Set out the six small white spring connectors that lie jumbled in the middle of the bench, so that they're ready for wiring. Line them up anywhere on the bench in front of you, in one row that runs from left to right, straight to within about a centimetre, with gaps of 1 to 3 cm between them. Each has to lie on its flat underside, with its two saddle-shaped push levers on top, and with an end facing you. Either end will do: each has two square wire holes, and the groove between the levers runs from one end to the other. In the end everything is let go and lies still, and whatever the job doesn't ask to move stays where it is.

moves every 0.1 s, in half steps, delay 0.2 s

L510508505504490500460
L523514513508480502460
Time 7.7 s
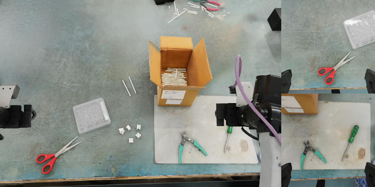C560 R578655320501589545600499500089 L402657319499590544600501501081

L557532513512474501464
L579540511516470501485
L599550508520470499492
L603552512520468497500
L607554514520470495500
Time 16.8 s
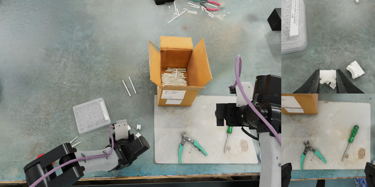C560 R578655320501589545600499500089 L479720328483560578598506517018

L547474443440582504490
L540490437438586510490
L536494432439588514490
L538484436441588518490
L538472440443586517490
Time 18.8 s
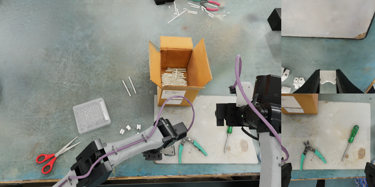C560 R578655320501589545600499500089 L508722302476597500500500400018

L498522496
L498516496
L496510496
L496506496
L494504494
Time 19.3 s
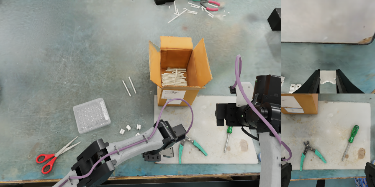C560 R578655320501589545600499500089 L508726302476597501500501400018

L494504494
L494504492
L494502494
L496500494
L496500494
L496500494
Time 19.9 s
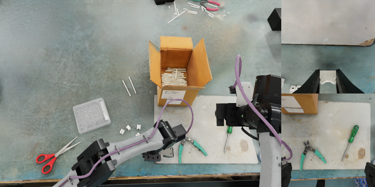C560 R578655320501589545600499500089 L507726302475597501500501400018

L498498496
L498496498
hold
hold
hold
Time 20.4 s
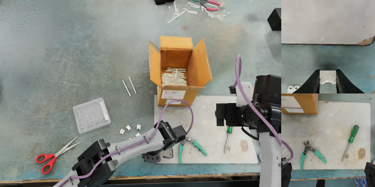C560 R578655320501589545600499500089 L507726301474597500499500400018

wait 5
L502498500500500498519
L502498500500500498519
L502498500500500498515
hold
hold
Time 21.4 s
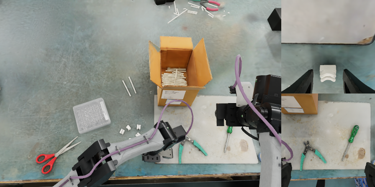C560 R578655320501589545600499500089 L507726301474596500499500400036

hold
L502470500
L504442502
L497422510502480494500
L489408521503460486500
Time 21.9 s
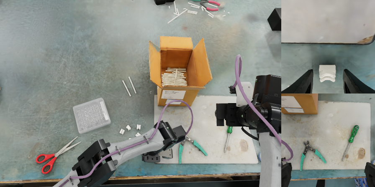C560 R578655320501589545600499500089 L506726301473596500499499400036

L470426540505436480500
L456440563506416474500
L445460577510406473500
L451476581512404471500
L456486577516408473500
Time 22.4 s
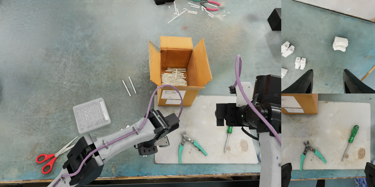C560 R578655320501589545600499500089 L499715308481598495534501406036

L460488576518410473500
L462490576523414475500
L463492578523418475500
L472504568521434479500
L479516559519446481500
